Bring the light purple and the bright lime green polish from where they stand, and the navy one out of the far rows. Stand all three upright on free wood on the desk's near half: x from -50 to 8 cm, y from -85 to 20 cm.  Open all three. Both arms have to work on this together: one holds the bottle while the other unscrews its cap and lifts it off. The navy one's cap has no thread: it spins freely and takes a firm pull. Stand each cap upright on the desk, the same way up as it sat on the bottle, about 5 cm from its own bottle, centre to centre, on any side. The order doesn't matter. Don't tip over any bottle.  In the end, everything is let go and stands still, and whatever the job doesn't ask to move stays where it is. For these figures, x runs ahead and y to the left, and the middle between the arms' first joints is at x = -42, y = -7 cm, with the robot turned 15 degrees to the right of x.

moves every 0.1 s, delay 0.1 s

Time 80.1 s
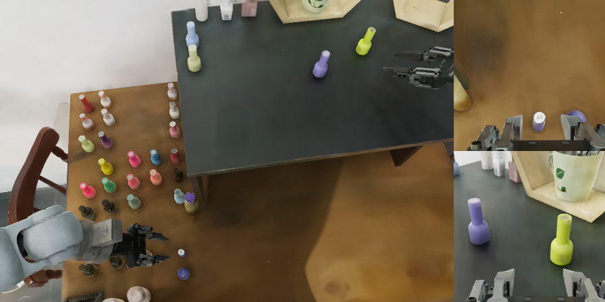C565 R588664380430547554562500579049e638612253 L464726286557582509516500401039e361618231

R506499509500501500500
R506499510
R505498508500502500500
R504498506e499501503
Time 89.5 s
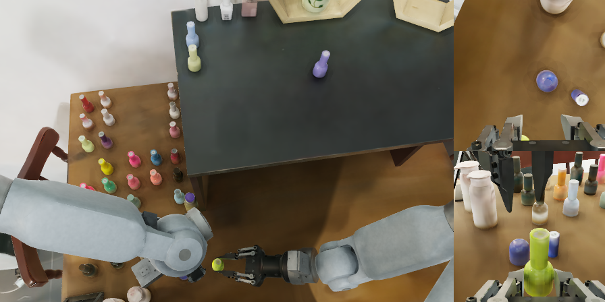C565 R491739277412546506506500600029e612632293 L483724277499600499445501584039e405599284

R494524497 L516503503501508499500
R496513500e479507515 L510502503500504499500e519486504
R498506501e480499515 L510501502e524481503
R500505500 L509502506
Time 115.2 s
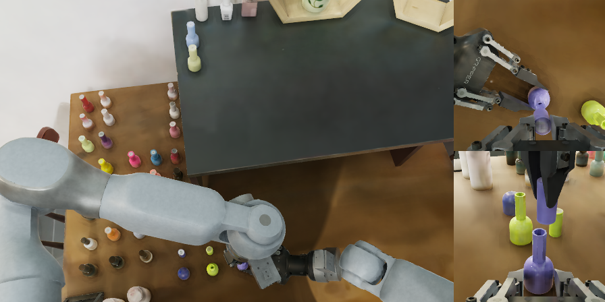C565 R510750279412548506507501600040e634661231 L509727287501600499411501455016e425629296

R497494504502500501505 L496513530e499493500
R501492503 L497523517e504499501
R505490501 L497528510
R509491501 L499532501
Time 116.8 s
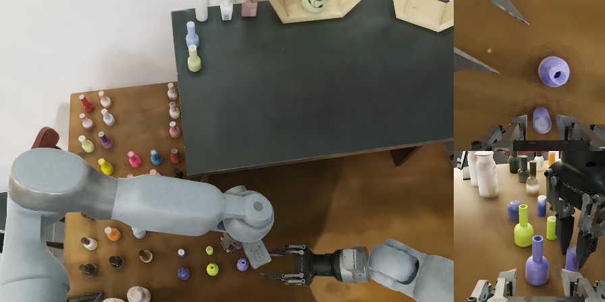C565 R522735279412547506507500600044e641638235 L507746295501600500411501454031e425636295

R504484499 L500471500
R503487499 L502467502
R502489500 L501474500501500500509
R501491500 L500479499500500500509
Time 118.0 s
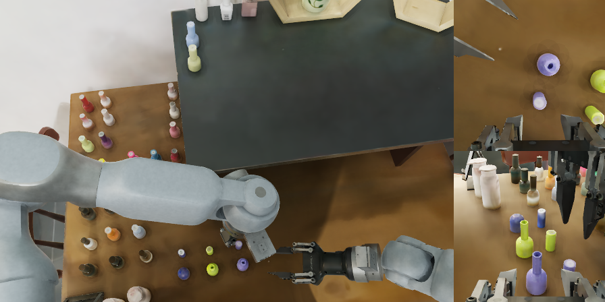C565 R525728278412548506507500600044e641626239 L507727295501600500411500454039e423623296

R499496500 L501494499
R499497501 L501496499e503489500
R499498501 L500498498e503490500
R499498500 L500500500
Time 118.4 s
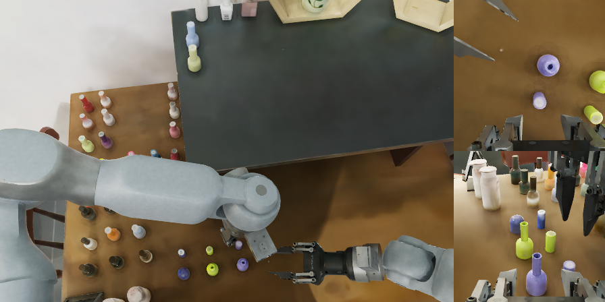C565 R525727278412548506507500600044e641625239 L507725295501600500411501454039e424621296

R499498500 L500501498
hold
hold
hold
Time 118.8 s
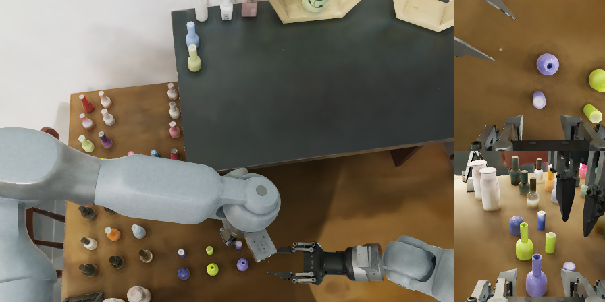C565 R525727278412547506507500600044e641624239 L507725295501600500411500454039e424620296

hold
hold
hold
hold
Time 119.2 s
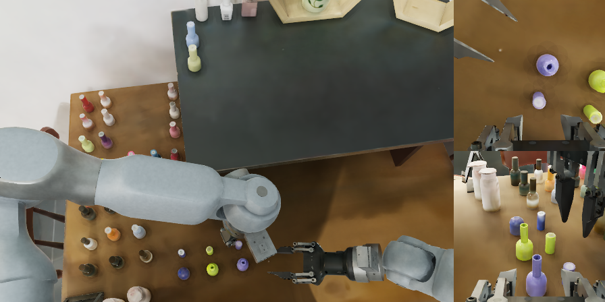C565 R525726278412547506507500600044e641624239 L507725295500600500411500454039e424620296

hold
hold
hold
hold
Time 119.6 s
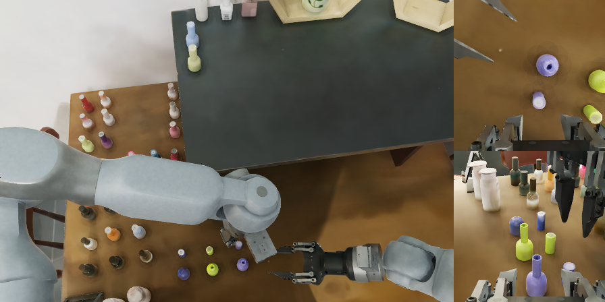C565 R525726278412547506507500600044e641624239 L507725295500600500411500454039e424620296

hold
hold
hold
hold
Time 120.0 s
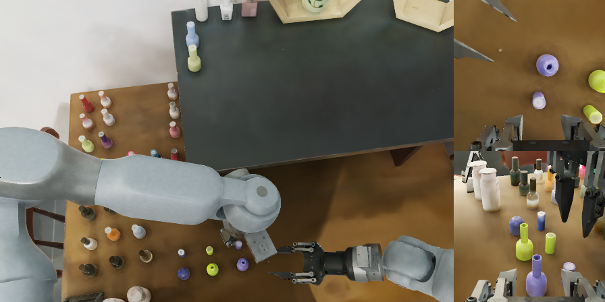C565 R525726278412547506507500600044e641624239 L507725295500600500411500454039e424620296

done
